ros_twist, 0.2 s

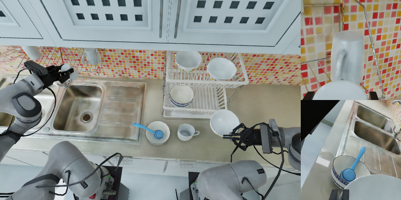R 205 -350 277, 9 93 -36, 91 7 41, 7. L 489 476 401, 83 -48 -28, -49 -87 5, 59. Camera -114 -17 1105, 52 5 -85, 7 -100 -2

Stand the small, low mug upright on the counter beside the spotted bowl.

right_twist: {linear: {x: 0.030, y: -0.023, z: -0.141}, angular: {x: 0.01, y: 0.10, z: -0.03}}
right_gripper: {position: 0.000}
left_twist: {linear: {x: -0.052, y: -0.030, z: -0.004}, angular: {x: -0.08, y: -0.04, z: -0.24}}
left_gripper: {position: 0.019}
